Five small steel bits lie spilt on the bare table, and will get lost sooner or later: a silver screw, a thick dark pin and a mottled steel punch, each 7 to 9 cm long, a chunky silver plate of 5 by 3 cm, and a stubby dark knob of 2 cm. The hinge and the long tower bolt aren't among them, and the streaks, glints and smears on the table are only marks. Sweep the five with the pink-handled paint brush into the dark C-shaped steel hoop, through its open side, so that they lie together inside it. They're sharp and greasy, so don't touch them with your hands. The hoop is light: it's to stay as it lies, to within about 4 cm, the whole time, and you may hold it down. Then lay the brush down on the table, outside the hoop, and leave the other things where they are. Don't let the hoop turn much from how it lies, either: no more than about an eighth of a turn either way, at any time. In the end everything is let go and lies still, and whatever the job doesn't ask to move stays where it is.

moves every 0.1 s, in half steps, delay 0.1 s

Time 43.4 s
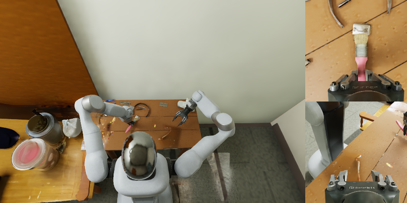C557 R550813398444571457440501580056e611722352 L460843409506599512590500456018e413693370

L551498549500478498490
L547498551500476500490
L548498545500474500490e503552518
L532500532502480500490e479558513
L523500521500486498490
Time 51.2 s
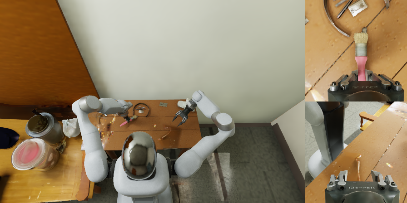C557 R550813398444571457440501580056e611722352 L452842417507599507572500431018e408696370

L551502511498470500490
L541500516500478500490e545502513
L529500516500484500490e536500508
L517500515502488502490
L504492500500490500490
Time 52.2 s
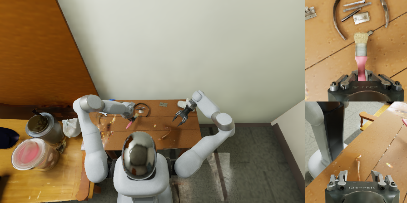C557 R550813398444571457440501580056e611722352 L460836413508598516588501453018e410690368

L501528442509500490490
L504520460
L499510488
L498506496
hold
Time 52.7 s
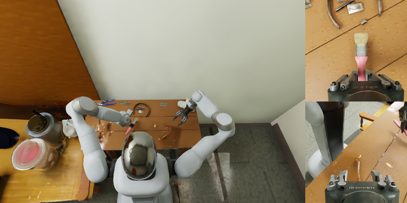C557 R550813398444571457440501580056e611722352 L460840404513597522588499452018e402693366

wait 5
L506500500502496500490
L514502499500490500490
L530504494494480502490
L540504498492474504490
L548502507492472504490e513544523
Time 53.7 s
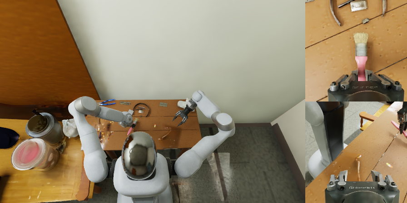C557 R550813398444571457440501580056e611722352 L463841403509597521593500463018e404695368

L550502509490468503490e501558524
L554504507490466499490
L553504511492468500490
L545506515494470500490e455636512
L543506516494472498490e470624506
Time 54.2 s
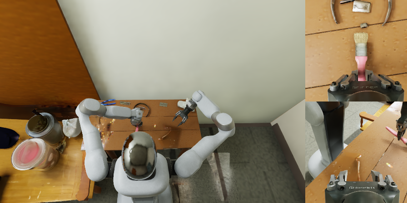C557 R550813398444571457440501580056e611722352 L474842405500599515600501491018e404711373

L530502528498484498490
L516498539500494496490
L504498540e492544498
L504498536e490556495
L504500528
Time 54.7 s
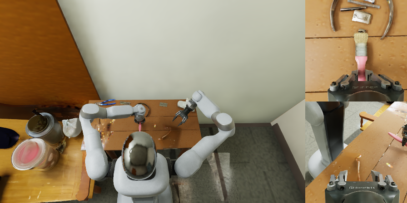C557 R550813398444571457440501580056e611722352 L478843412500599513600500501018e401730374

L504496532
L505492516e496536496
L506488498e486542491
L504470460502500498490
L504452436508502500490
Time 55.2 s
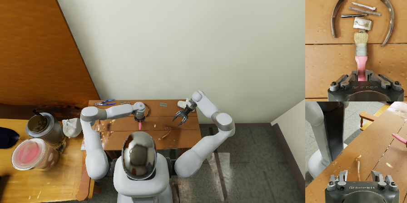C557 R550813398444571457440501580056e611722352 L478841415500599514600500502018e399738372

L506474422516504499490e461514478
L504506420524504499490e465534478
L502524430514504499490
L508516456504506498490
L503506488
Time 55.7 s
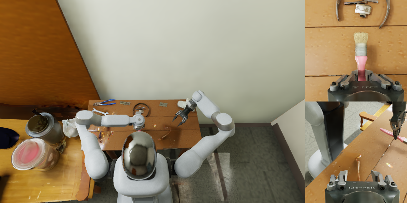C557 R550813398444571457440501580056e611722352 L477840401500596527600500501018e391741368

L502502494
hold
hold
L502504498
L502510498
L500514498
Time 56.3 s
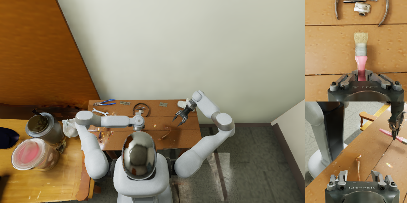C557 R550813398444571457440501580056e611722352 L478841400500596528600499501018e391741368

L500508500
L502508500
L502510500e508494506
L500514498e508494506
L500506502
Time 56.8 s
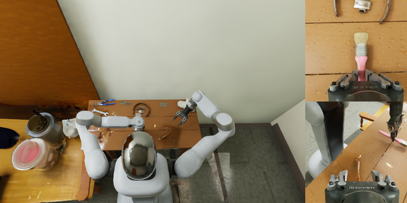C557 R550813398444571457440501580056e611722352 L477844399500596527600499501018e391742368

L502506502
L502508502
L500512500
L500508498
hold
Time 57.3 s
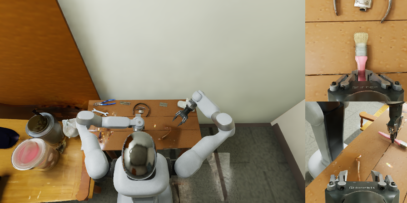C557 R550813398444571457440501580056e611722352 L477846400500596528600499501018e392742368

hold
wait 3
L502500500498500500524
L500500500498500500524
L500500502500500500520
L502500502500500500506
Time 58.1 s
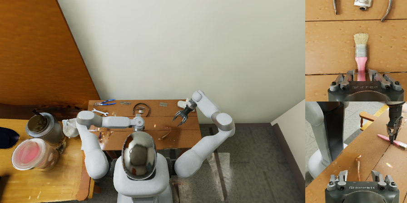C557 R550813398444571457440501580056e611722352 L477846399500596527600500501038e392742368

L500500500
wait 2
L500480496
L500462492
L501428488502500500510
L499406482502500500510
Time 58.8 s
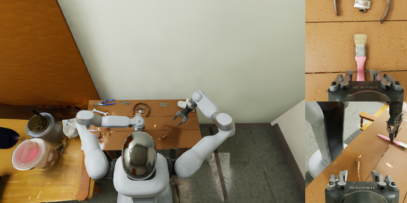C557 R550813398444571457440501580056e611722352 L477841398500596527600500501042e391740368

L503408486502502500512
L503426488502502500507
L500456492500502500505
L498476496
L496490500
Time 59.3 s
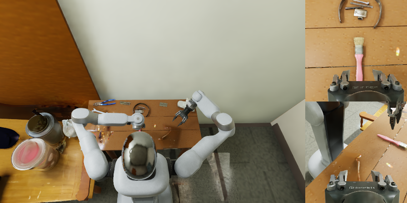C557 R550813398444571457440501580056e611722352 L478824395501596527600499500055e389732368

L498494502
hold
hold
hold
hold
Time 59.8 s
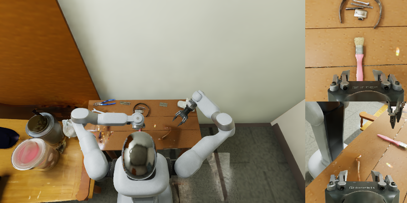C557 R550813398444571457440501580056e611722352 L478823395500596527600499500055e389731367

hold
hold
hold
hold
hold
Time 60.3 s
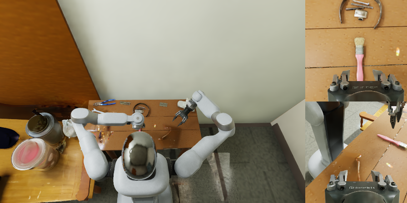C557 R550813398444571457440501580056e611722352 L478823395500596527600500500055e389731367

hold
hold
hold
hold
hold
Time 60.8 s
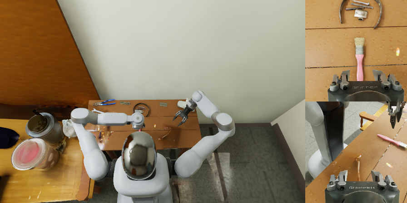C557 R550813398444571457440501580056e611722352 L478823395500596527600500500055e389731367

done
